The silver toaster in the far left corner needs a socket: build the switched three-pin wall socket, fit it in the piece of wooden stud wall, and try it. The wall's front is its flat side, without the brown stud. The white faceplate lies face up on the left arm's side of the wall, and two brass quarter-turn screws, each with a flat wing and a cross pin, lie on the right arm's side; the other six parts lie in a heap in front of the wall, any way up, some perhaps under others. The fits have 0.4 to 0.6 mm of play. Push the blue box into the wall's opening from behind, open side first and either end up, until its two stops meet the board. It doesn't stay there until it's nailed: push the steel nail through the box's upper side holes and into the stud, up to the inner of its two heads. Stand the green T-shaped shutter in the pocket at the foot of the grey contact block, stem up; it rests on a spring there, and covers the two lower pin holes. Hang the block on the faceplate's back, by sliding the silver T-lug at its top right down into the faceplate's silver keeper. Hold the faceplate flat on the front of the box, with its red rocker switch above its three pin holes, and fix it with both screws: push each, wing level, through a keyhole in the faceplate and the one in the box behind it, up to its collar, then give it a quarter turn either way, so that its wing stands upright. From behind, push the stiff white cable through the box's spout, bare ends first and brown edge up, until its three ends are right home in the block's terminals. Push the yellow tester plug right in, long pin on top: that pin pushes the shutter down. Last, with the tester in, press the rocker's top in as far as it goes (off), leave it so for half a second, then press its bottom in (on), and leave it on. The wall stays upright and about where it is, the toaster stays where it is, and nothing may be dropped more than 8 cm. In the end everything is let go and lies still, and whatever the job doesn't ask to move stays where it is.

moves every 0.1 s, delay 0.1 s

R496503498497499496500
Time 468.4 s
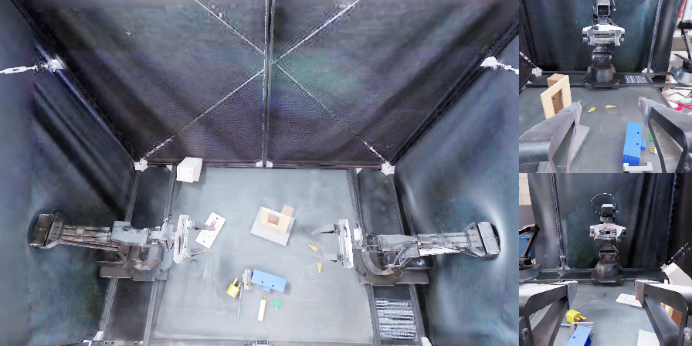C563 R544736305400500501499499400058 L465734307600498498498495400058

R493507497495499492500
R482514493488499481500
R474518488482499472500
R470524483479501466500
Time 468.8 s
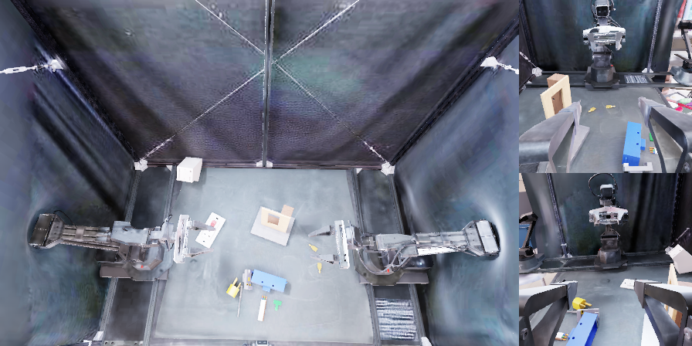C563 R541741303401516499499490401058 L465734307600498498498495400058

R477517487485504474500
R474519487486507471500
R470523484488512468500
R467529479487517464500
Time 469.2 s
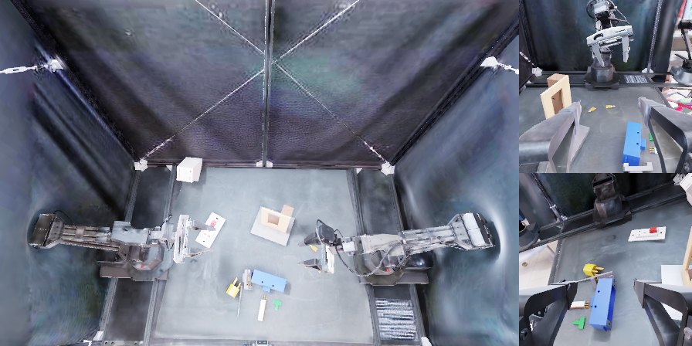C563 R532751298415553498484470406058 L465734307600498498498495400058

R467528477493522468500
R468526478498526472500
R470524479503529477500
R471523479507531481500
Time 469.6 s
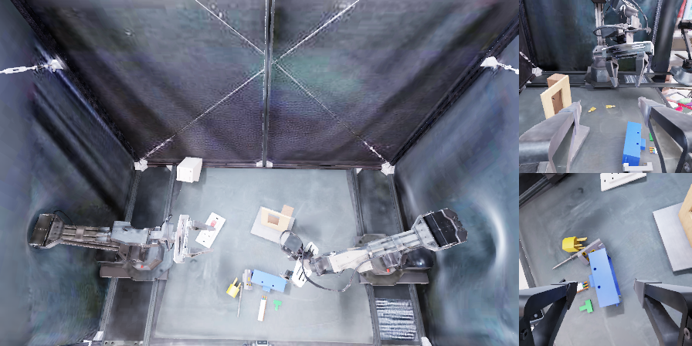C563 R522764290446584512445476420058 L465734307600498498498495400058

R475522480510532485500
R477522480512532488500
R479521480513532491500
R480520480513532493500
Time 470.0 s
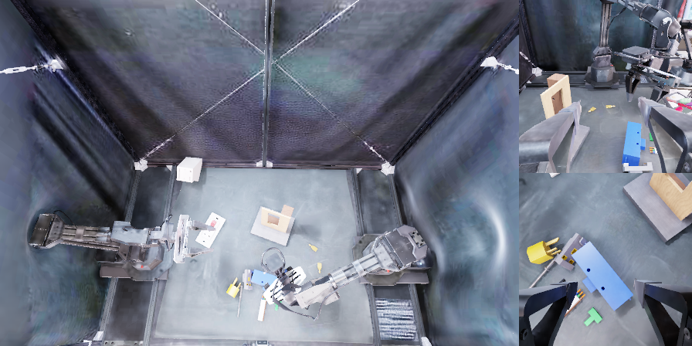C563 R514776282476589538415499447058 L465734307600498498498495400058

R480517479513531497500
R481516480513530499500
R483515481513528502500
R486514482513527504500
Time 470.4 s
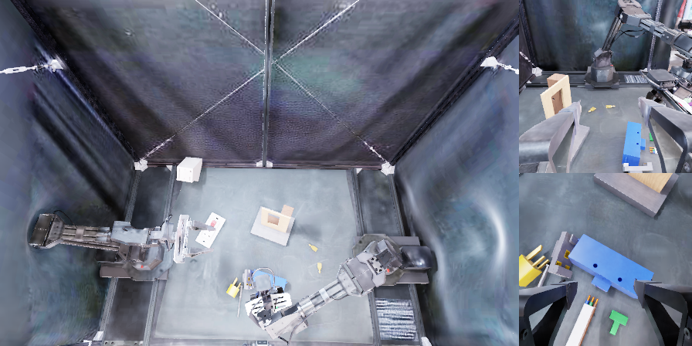C563 R508788274500582557402512483058 L465734307600498498498495400058

R491514484512527506500
R496516485512527507500
R500515493510522507500
R504513500507517506500
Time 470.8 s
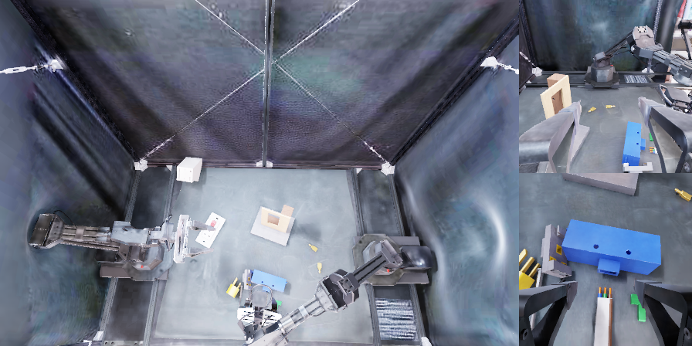C563 R506799269518573566402509517058 L465734307600498498498495400058

R502504505504509505500
R500497507501504504500
R499491506500502504500
R498487505500502504500
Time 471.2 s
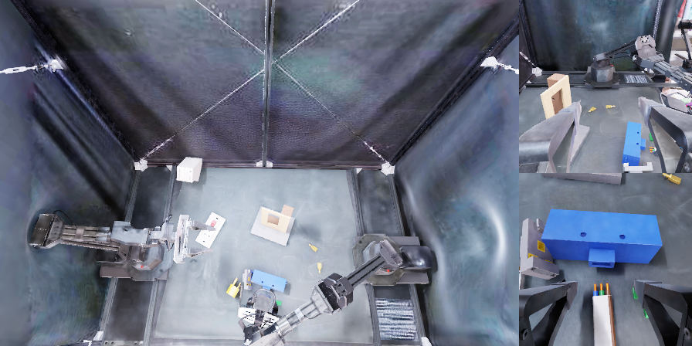C563 R508805269523569568404506526058 L465734307600498498498495400058

R496480504500502504500
R496478503500502504500
R495477503500502505500
R494479503499501505500
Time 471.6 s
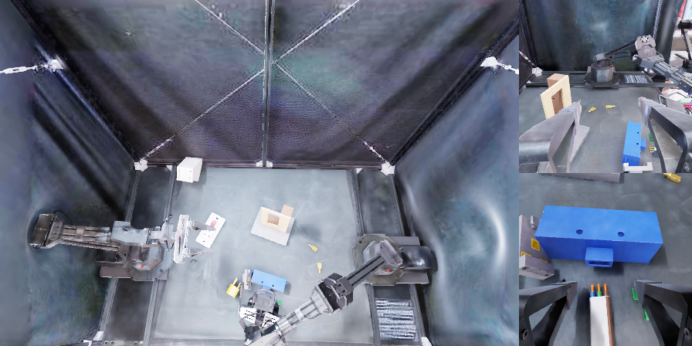C563 R509807269523569569404506526058 L465734307600498498498495400058

R495482503499502504500
R497489503
R499494502
R499497501
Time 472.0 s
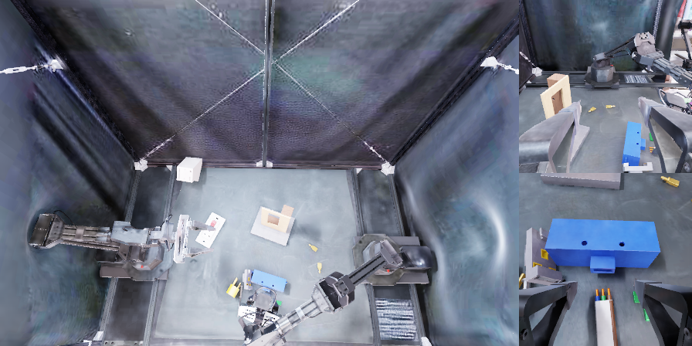C563 R508803270522570568404503528058 L465734307600498498497495400058

hold
hold
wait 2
R501502501
R501504503
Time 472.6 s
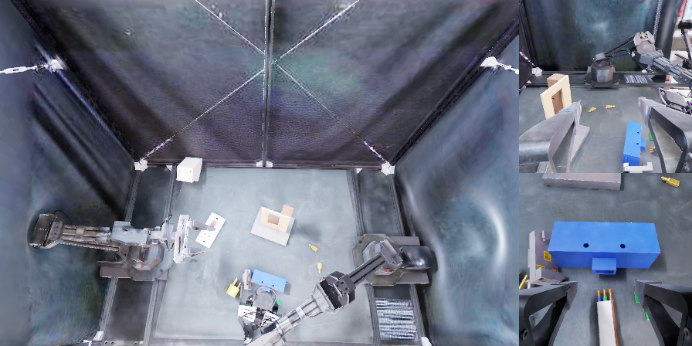C563 R508802270521570568404502528058 L465734307600498498497495400058

R503509508
R505513513
R505514514
R505514513
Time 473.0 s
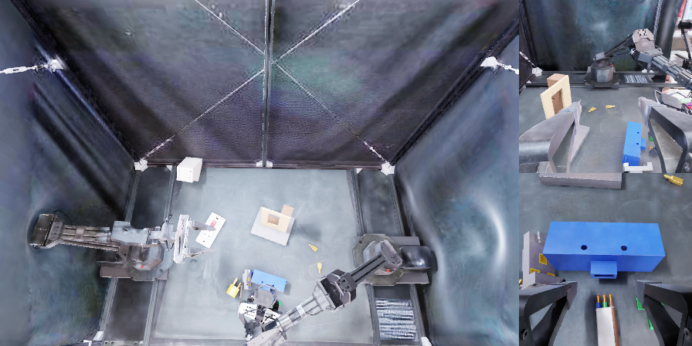C563 R509805273521570568404502528058 L465734307600498498497495400058

R504510509
R503507506
R502504503
R502503501
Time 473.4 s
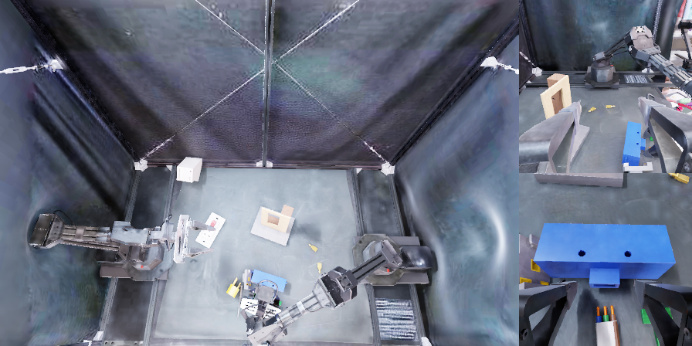C563 R509808276521570568404502528058 L465734307600498498497495400058

R502502500
R502502500
R501501500500500499460
R501501500500500499460
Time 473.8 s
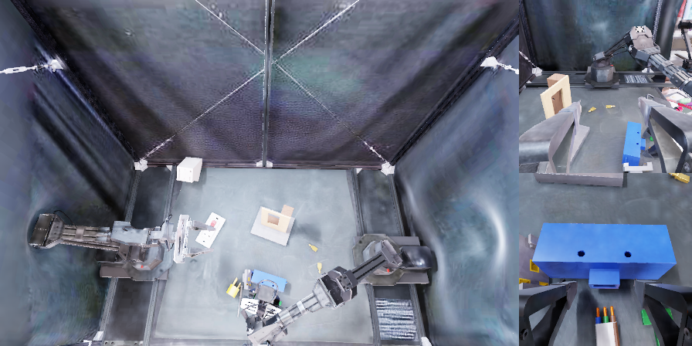C563 R509808276521570568404502528051 L465734307600498498497495400058

R501501500500500500460
R501501501500499500471
R500501500500499500471
R500501500501500500471
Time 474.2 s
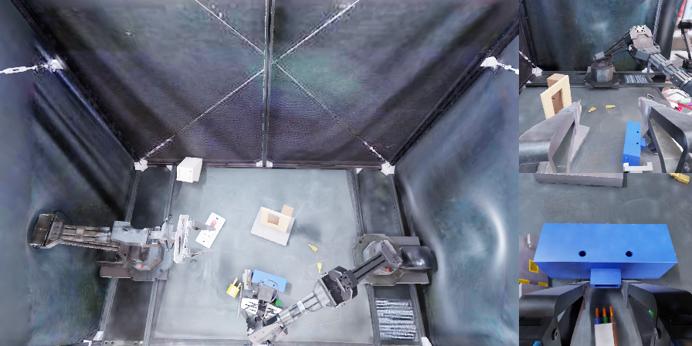C563 R510808276521571568404502528030 L465734307600498498497495400058

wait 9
R500499499
R500498500
R500493500
R500488500
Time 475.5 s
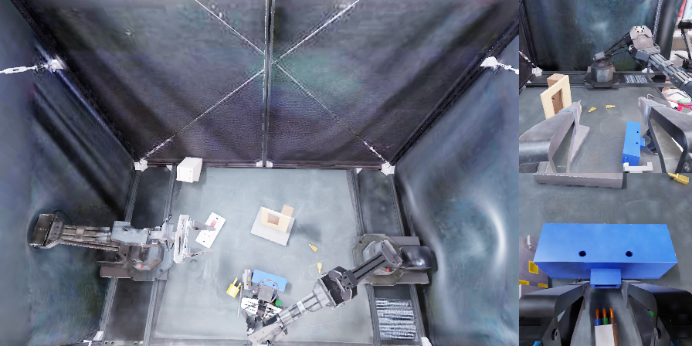C563 R510808276522570568404502528030 L465734307600498498497495400058

R499478506494505501490
R498468511489509502490
R496447523478519505490
R495433534470528508490
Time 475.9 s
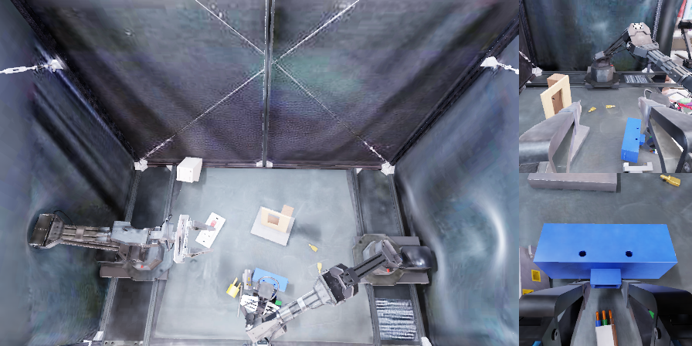C563 R510802277526575561406504535030 L465734307600498498497495400058

R495422539463532511490
R496419539461533512490
R498418536459532514490
R498419534458532515490
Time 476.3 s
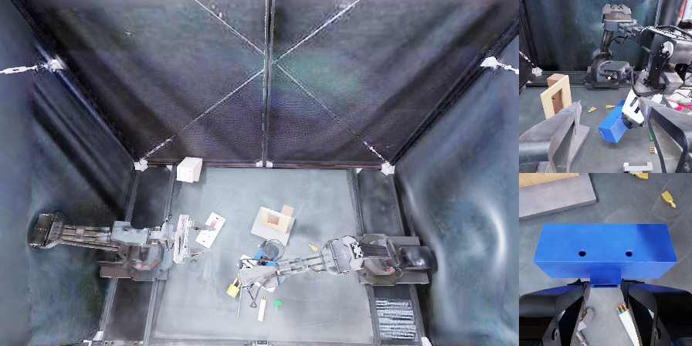C563 R508782289532593520422514561030 L465734307600498498497495400058

R496419536458531517490 L503503501502500504500
R495420538458531518490 L506506503504499508500
R495422541458530519490 L514510508510498518500
R495425544459530519490 L521512513515498525500
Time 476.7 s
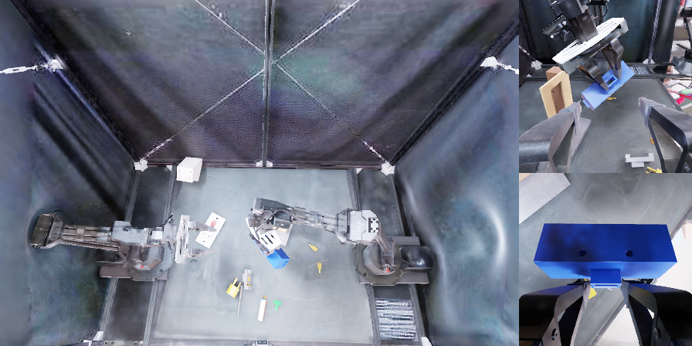C563 R506753304508590458449540576030 L466737307600507497498498400058

R497436546462528517490 L526519519521498534500
R499444547465526516490 L529523523525498539500
R501457545470523513490 L530524526529495538500
R502465545473521511490 L530523527532493534500
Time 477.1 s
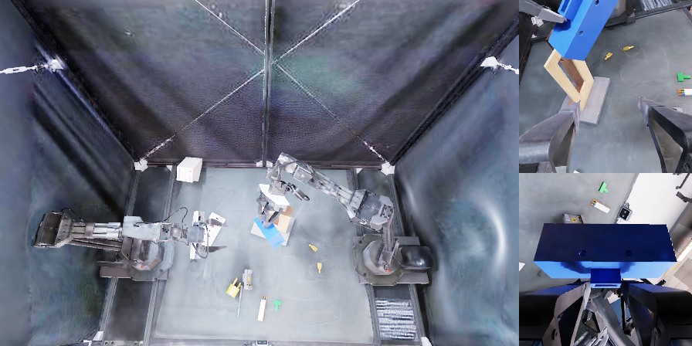C563 R505735319477566429463562569030 L474745312590542504495519402058

R503476544476519509490 L531519523536491527500
R504484543478518507490 L532514522539490521500
R505491541480516506490 L531510520540489515500
R505498541482515505490 L529509518540489511500
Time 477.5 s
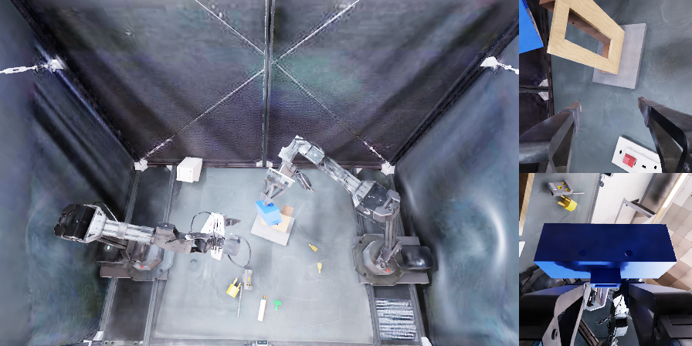C563 R505727337452540422473578557030 L485759322562567541491558419058

R506506538483514504490 L527508515540489506500
R505513538483513503490 L525506514540490504500
R505520535483513502490 L522503511536491501500
R506524534484512502490 L518500509532493498500
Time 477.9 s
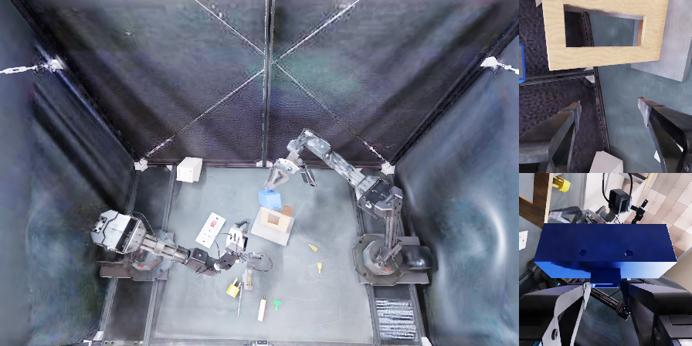C563 R507730349439525425479586546030 L493767328546546576488588454058

R507529531484512501490 L514495505523495497500
R507532529484512501490 L510492503515497496500
R508538526484513501490 L506488500507498495500
R509542524483514500490 L504487499503499495500
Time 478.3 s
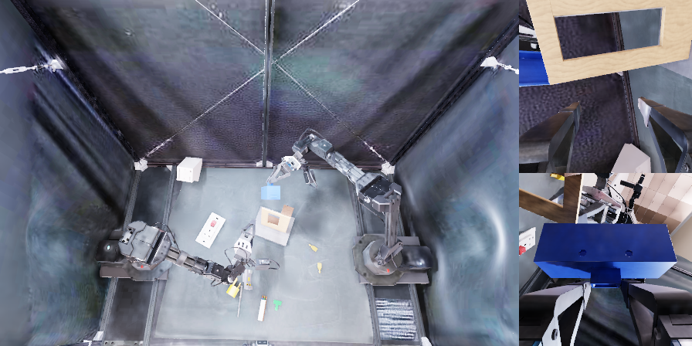C563 R510740359430514430485593534030 L497770330540526588486597478058

R512551520482515499490 L503487498501500494500
R514558517480517498490 L502486498500500494500
R518567511479519497490 L502487498499500495500
R521572506479520495490 L502487498499500495500
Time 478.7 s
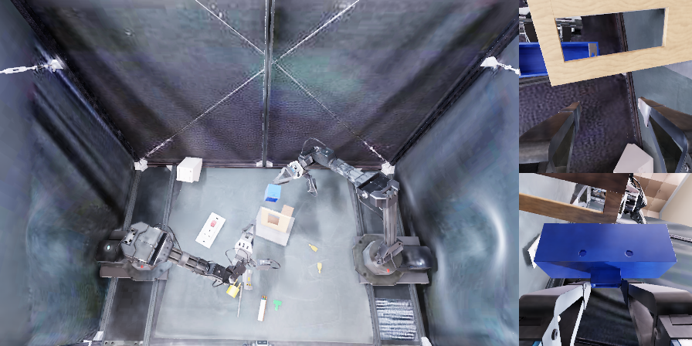C563 R514759364420504441492598518030 L497770330540523588487597480058

R519558499483516495490 L501488498499500495500
R515543496487513496490 L501489498500500496500
R507523494492508498490 L500492500
R502511494495506499490 L500496500
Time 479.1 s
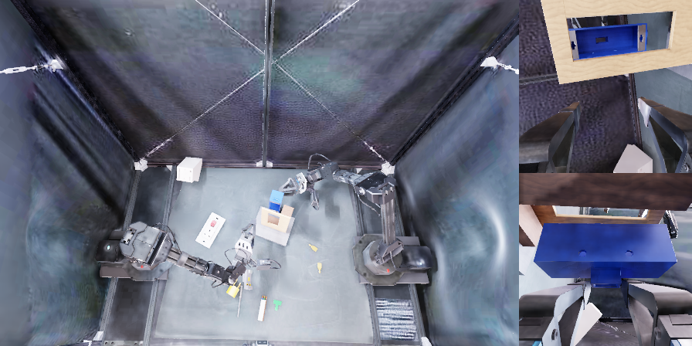C563 R519776363412501453499600504030 L498768330541522588490597480058

R500504497497504500490
R500502498497502500490
hold
hold
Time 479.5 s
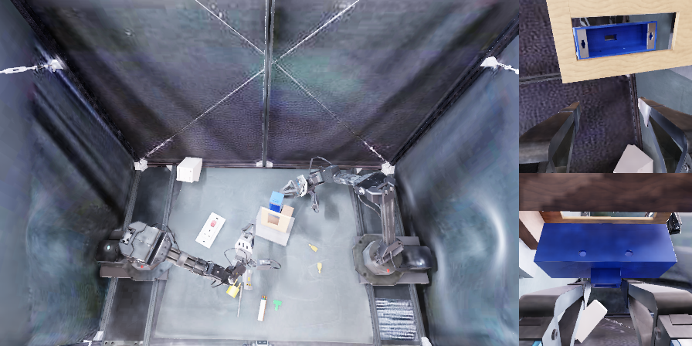C563 R520779362410501456500600502030 L498767330541522588491598480058

R499500498
R499500498
hold
hold
hold
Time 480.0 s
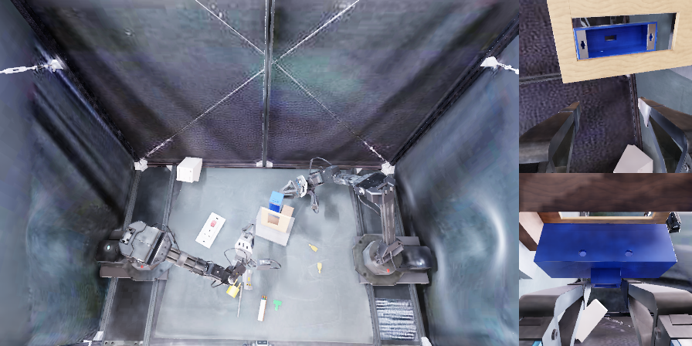C563 R519779362410500457500600500030 L498767330541522588491598480058

hold
hold
R503501501498500502490
R505501501496499503490
R504502496495498503490
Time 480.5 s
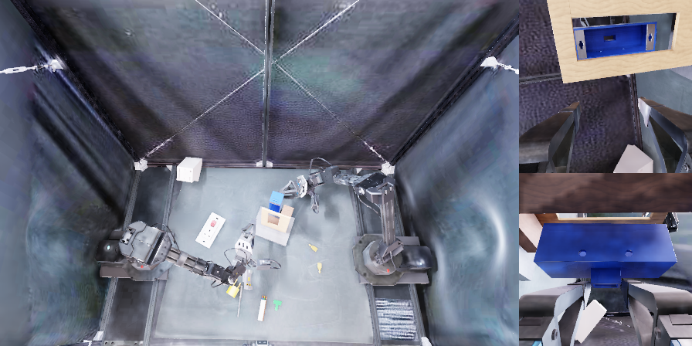C563 R520778362410498456499600498030 L498767330541522588491598480058

R503502493495498503490
R500502487497499502490
R497503482
R496502482
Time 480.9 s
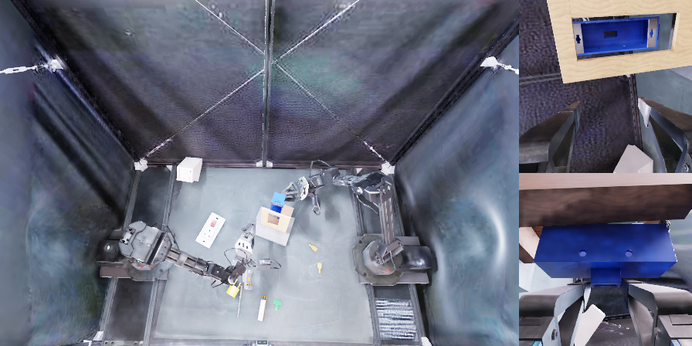C563 R520778359411493455496600493030 L498767330541522588491598480058

R496500487
R498498494
R499498499
hold
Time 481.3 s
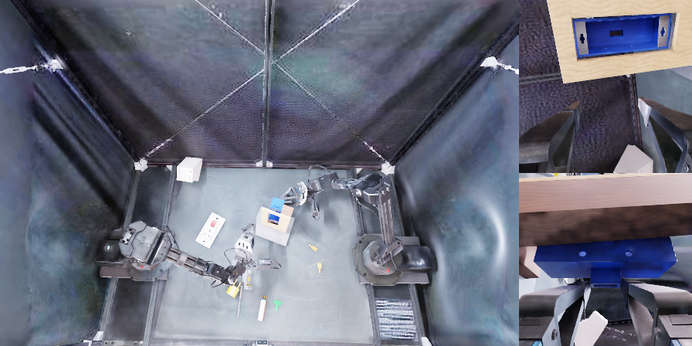C563 R519779354411493455496600492030 L498767330541522588491598480058

R500498500
R500498500
R500498500
R500498500
hold
